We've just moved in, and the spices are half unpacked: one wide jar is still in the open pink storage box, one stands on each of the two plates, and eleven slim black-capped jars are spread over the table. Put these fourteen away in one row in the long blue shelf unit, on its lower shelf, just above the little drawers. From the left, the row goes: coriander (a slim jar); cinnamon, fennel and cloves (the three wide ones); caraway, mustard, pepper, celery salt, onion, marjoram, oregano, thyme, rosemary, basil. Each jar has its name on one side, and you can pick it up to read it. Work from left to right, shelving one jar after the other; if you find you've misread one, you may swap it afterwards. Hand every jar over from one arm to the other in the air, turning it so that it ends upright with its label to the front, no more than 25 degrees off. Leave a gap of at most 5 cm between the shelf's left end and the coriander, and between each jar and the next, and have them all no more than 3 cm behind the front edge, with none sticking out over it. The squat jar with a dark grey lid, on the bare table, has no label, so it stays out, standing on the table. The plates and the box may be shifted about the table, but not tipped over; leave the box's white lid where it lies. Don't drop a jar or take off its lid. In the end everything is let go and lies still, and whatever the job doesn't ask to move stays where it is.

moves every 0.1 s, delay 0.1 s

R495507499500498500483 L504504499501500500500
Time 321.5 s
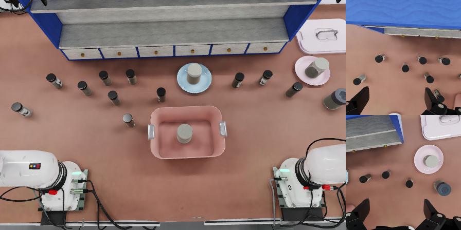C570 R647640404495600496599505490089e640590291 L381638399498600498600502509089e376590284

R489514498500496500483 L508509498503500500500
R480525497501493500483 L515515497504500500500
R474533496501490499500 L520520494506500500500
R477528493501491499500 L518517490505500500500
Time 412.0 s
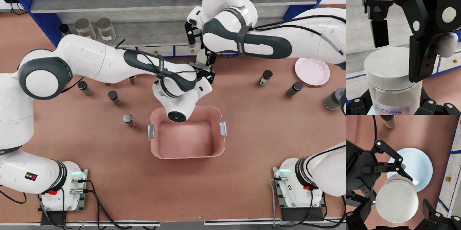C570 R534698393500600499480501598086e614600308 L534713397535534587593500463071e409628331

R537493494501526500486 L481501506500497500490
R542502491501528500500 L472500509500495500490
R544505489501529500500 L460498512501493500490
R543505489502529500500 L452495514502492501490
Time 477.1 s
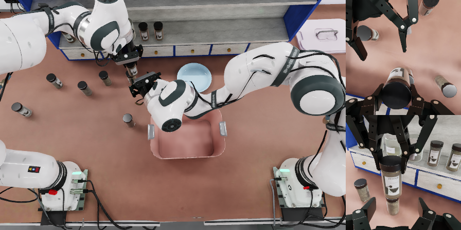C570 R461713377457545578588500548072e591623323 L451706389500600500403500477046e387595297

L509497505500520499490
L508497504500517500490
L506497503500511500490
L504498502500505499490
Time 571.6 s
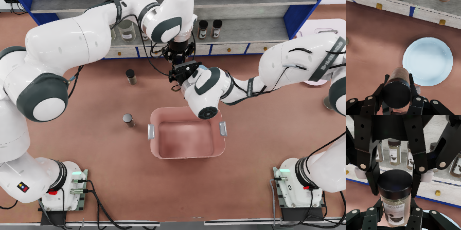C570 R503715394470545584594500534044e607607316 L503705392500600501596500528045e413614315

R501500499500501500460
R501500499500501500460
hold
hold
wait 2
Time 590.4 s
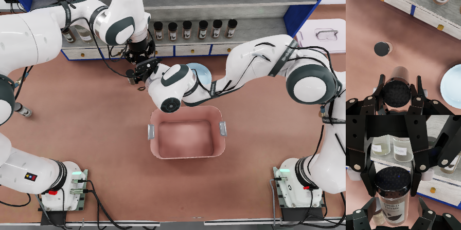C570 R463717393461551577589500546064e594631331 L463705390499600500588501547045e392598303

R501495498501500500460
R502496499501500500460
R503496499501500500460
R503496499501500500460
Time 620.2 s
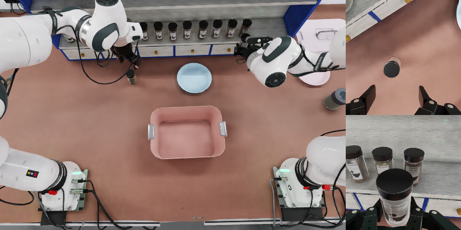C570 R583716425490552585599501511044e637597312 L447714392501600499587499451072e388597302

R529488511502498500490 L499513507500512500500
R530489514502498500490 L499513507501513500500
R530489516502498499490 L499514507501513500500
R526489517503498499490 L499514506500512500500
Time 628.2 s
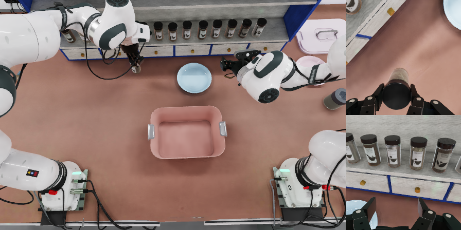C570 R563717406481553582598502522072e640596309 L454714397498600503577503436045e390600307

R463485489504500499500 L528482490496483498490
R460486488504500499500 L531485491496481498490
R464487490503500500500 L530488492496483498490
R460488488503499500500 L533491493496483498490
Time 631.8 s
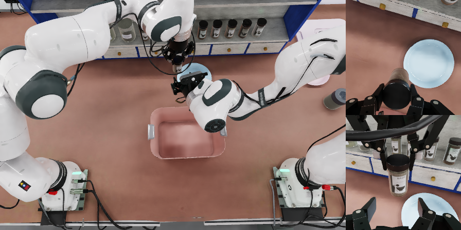C570 R508713378471551581594501533072e622607325 L503705392499600500595501531045e413615317

L501500498
R501498499 L501500498
R501498499
R501498499
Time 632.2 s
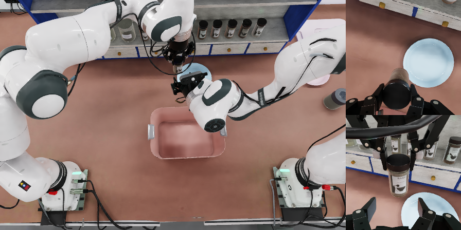C570 R508713378471551581594501533072e622607325 L503705392500600500595501532045e413615317

R501498499
R501498499
R501498499
R501498499
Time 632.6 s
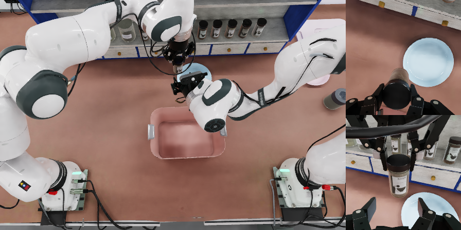C570 R508713378471551581594501533072e622607325 L503705392500600499595500531045e413615317

R501498499
R501498500
R502498500
R502498500
R502498500
R502498500
R502499500
R499500509
R497502518
R493504527
R489506533
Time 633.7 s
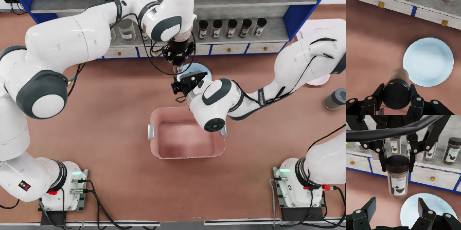C570 R509713381472550582595499532072e622608325 L503705392500600499595500531045e413615317

R484508532
R480511528
R479514523498497501500
R480516520498497501500
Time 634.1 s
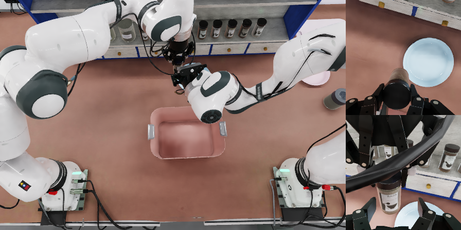C570 R508711389475549583595498530072e622609327 L503705392500600499595500531045e413615317

R481517516498496502500
R482516513499496502500
R484515509499496502500
R486514506499496502500
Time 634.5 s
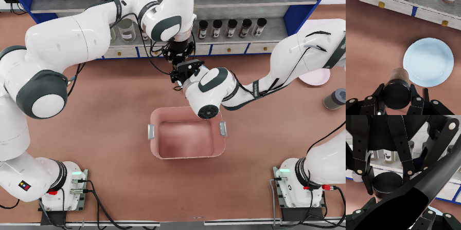C570 R507712392475550583595498530072e621611329 L503705392500600499595500531045e413615317

R486513505499496502500
R487512505499496502500
R487512505499496502500
R489513504498497501500
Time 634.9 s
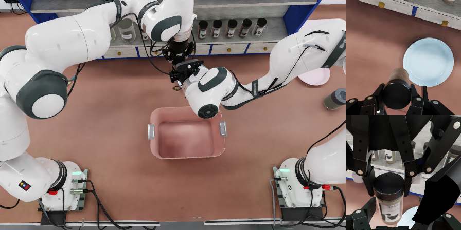C570 R506713393473549583595498531072e621612331 L503705392500600499595500531045e413615317

R492512502
R494509500
R497504499499499500460
R499499499500500500460
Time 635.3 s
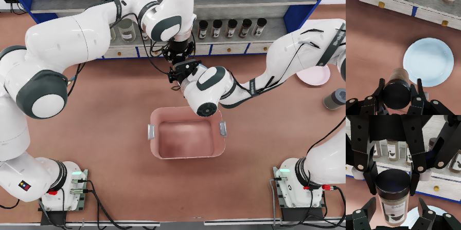C570 R503716394472551581594500533072e620615333 L503705392500600499595500531045e413615317

R501496499501500500460
R501495499501500500460
R502496499501500500460
R502496499501500500460
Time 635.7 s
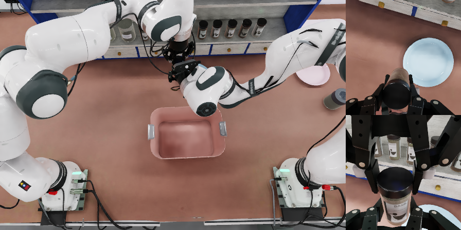C570 R503717394471551581594500533044e620616334 L503705392500600499595500531045e413615317

R502496499501500500460
R502496499
R502496499
R502496499
R502496499
R502496499 L499500499500500500518
R502496499 L499500499500500500518
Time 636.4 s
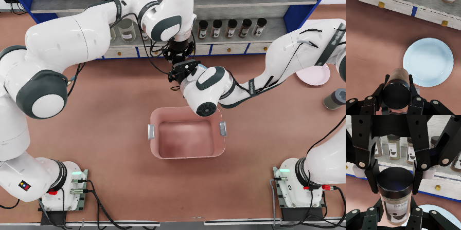C570 R503716394471551581594500533044e620616334 L503705392500600499595500531045e413615317

R502497499 L499501499500500500518
R502498499 L499501499500500500512
R504501499
R504503499
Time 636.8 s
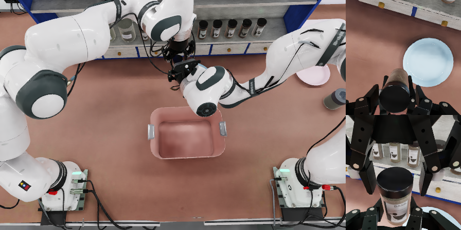C570 R503715393471550582594499534044e620615333 L503705392500600499595500531063e412615317

R503504500
R503503501
R503503502
R502502502
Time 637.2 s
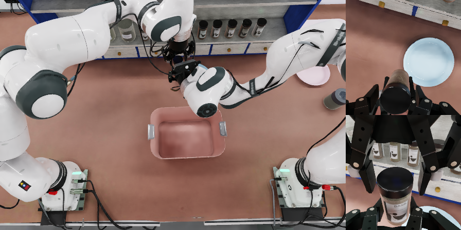C570 R503715393471550582594499534044e620615333 L503705392500600499595501531063e412615317

R501502501
L500494500
L500489500
L500482500
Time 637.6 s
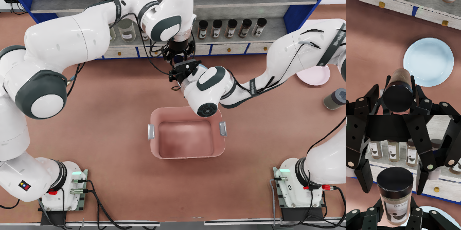C570 R504715394471550582594499533044e620615333 L503704392500600500595500531063e412614316

L500477500
R508501502 L494475499
R516501505500502500490 L488473499
R530500509500503500490 L478481499
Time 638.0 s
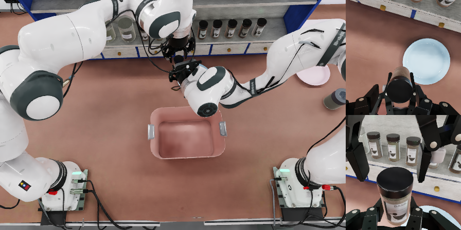C570 R505716394472550582595500533044e622614333 L502698392501600501595499531063e410612315

R540497512500504500490 L468489498
R536494510 L469496497
R539492510502502500490 L467500495
R541491509502503500490 L469501495
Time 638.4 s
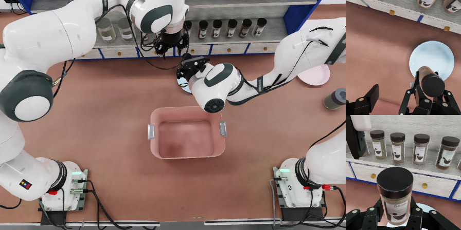C570 R516717398475552582596501529044e626612332 L494695392500600499595500531063e406608312

R543491509503503500490e513476474 L469502495
R545490510503503500490e512476472 L467501495
R546489511504502500490 L466500495
R545488512504502500490 L466500496
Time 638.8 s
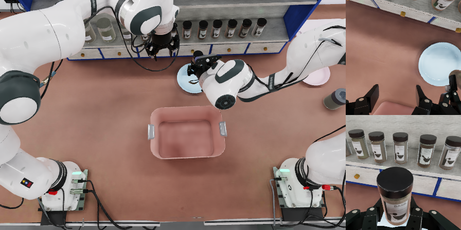C570 R529718402479553582597501524044e631607327 L485696390500600499595501531063e401604308

R545488513504502499490 L466499496
R544488513504502499490 L466499497
R543488513504502500490 L467499497
R542488512504502500490 L466499498
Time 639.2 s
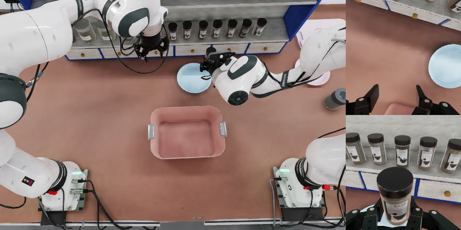C570 R542717406483553583598500520044e635603322 L476696389500600499595501531063e397600304

R542488512503502500490 L466498498
R541488512503502500490 L467498499
R541487513504502500490 L467497499
R541487514504502500490 L467497499
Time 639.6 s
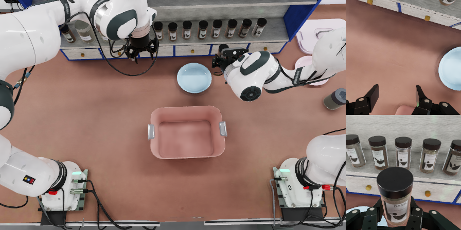C570 R558717411487553584599501515044e638599316 L464697388499600499595501531063e392596299

R541488514504502499490 L468497499
R541488514504502499490 L468497499
R541488514504502499490 L468497499
R540488514504502500490 L468496500
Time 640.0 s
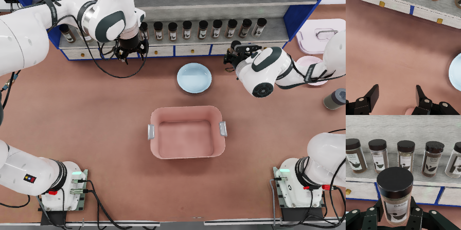C570 R573717415491553585599501511044e639597311 L454698387499600498595501531063e389594294

R541488515503502499490 L468496500
R541488516503502499490 L468496500
R540488516503502499490 L469496500
R540488517503502499490 L470495500
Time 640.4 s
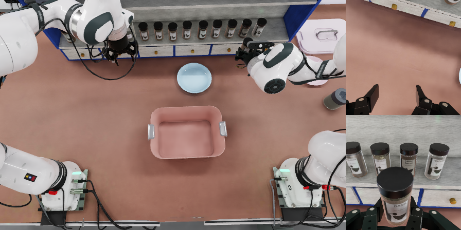C570 R587716420494552585600500506044e641596308 L444698386499600498595501531063e386592290

R541489517503502499490 L470495500
R540489517503502500490 L470495500
R540489517503502500490 L470495501
R540488518503501500490 L469495501
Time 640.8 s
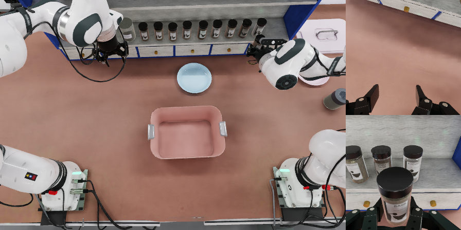C570 R601716423498552585600500502044e643595307 L434699385499600498595502532063e383591285

R539488520503501499490 L470494501
R538487523503501499490 L469494501
R537486526503502500490 L469494501
R532487527503501500490 L471494501
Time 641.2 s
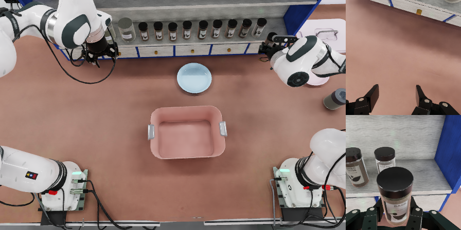C570 R616716427503552585600499497044e645595306 L424699384499600498595502532063e381590281

R526490534e533511515 L467494501
R521494542502499501490e542518523 L463494501
R510497538 L472494502
R502502543501497502490 L468494502
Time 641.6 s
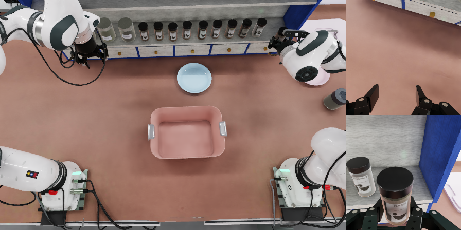C570 R626713434507550586600498493044e650596308 L413700383499600498595502532063e378590278

R497506546500496502490 L466494501
R495508550500496501490 L459494501
R494509552500496501490 L454494501
R491513545500497501490 L452494502
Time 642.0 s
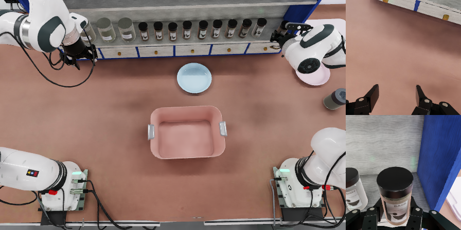C570 R628713443506550587600499494044e657601314 L401700381500600498595501532063e376589274

R490516537 L452494502
R490516527e525527527 L453494502
R491515520e522523522 L453494502503501501500
R493510517 L466493504503501501500
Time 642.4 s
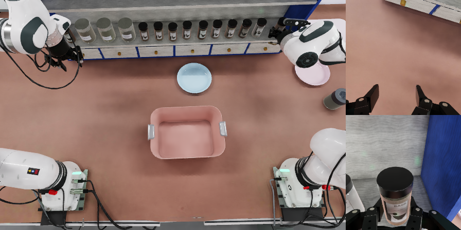C570 R627717448504551586600501495044e662605319 L387701380502600498595499532063e374589271

R493508515 L468493504503502502500
R493505515 L471493505502502503500
R493503515 L473493505502502503500
R493503515 L473493506502502503500
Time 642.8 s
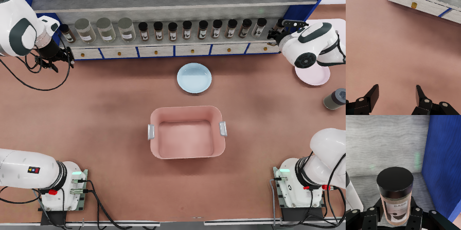C570 R627719449504551586600501495044e664607321 L380701379503600498594498533063e373589269

R493503515 L474493506502502503500
R493504515 L476492506502502504500
R493504515 L478492506502502504500
R493505514 L480492506502502504500
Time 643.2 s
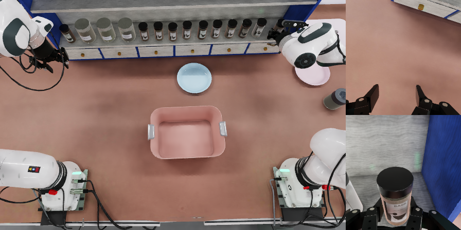C570 R627719449504551586600501494044e664607321 L375701379503600498594498533063e373589269

R493505514 L481492506502502503500
R493505514e516516512 L481492506502502503500
R493505515501498498490e517517512 L481492506502502504500
R493504514 L483492506502502504500
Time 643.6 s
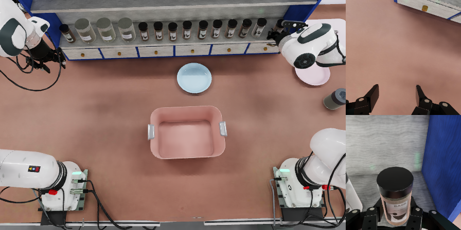C570 R627720449504551586600501494044e665608322 L372701378503600498595497533063e372589268

R495503514 L487492506502502504500
R496502514 L489492506502502504500
R497501514 L490492506502502504500
R496502511 L490492506502502504500
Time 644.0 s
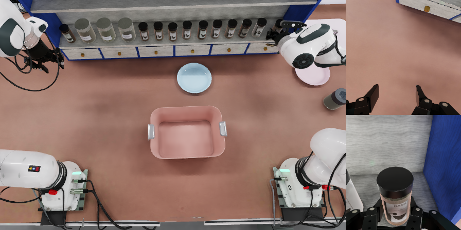C570 R626720451504550586600500495044e666610323 L371701378503600498595498532063e372589268

R497505507 L490492507502501503500
R498506503 L493493506502501502500
R499504500 L496494505
L499496504
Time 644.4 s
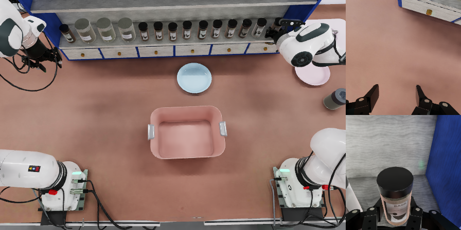C570 R626721453503550586600500496044e669612324 L368700379501600500595499532063e372589267

R499499498 L501498503
R500499497 L502499503
R500499497 L502500502
R500499497 L502500502
